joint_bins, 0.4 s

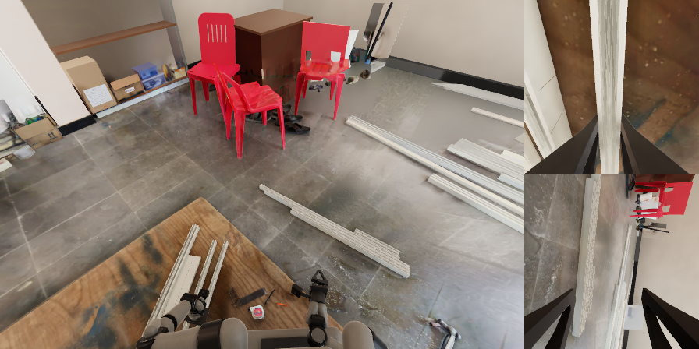R joints 21 52 -49 -145 -89 70 -15, 369 -153 255, 93 -21 -31, 30 -8 95, 64. L joints -24 67 -59 -87 65 45 2, 260 397 45, -3 1 -100, -20 -98 0, 18. Camera -48 72 1340, 70 1 -71, -1 -100 -3

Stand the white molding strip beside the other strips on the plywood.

128 128 128 128 128 128 128 184 130 129 129 127 128 128 128 0
